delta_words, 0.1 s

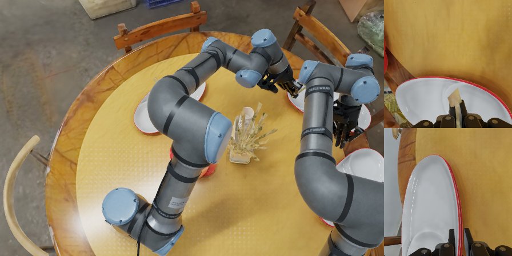R 530 1175 387, 2 78 -63, -61 51 61, 14. L 398 1207 599, 54 80 -27, -54 57 61, 8. Camera 1316, 0 93 36, 100 0 0

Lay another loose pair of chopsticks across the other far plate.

R right 0 tipaway 0 close 1 L down 4 near 1 tipaway 0 close 8
